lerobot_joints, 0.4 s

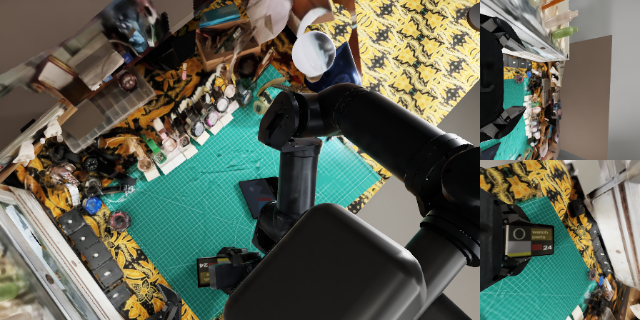R joints 126 -170 -43 -105 -85 -9 -61, 152 90 26, 39 46 -80, 76 -66 -1, 68. L joints 72 13 7 -150 10 3 -2, 248 224 276, 94 -17 -28, -17 -98 1, 107. Camera 176 6 1048, 14 -14 -98, -72 -70 0
{"right_j1.pos": 126.0, "right_j2.pos": -170.4, "right_j3.pos": -43.3, "right_j4.pos": -104.5, "right_j5.pos": -84.7, "right_j6.pos": -8.6, "right_j7.pos": -60.6, "right_grip.pos": 64, "left_j1.pos": 72.0, "left_j2.pos": 12.6, "left_j3.pos": 6.6, "left_j4.pos": -149.7, "left_j5.pos": 9.8, "left_j6.pos": 3.3, "left_j7.pos": -2.5, "left_grip.pos": 100}

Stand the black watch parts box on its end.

{"right_j1.pos": 123.2, "right_j2.pos": -169.6, "right_j3.pos": -43.1, "right_j4.pos": -107.6, "right_j5.pos": -85.1, "right_j6.pos": -6.9, "right_j7.pos": -60.5, "right_grip.pos": 26, "left_j1.pos": 72.0, "left_j2.pos": 12.6, "left_j3.pos": 6.6, "left_j4.pos": -149.7, "left_j5.pos": 9.8, "left_j6.pos": 3.3, "left_j7.pos": -2.5, "left_grip.pos": 100}
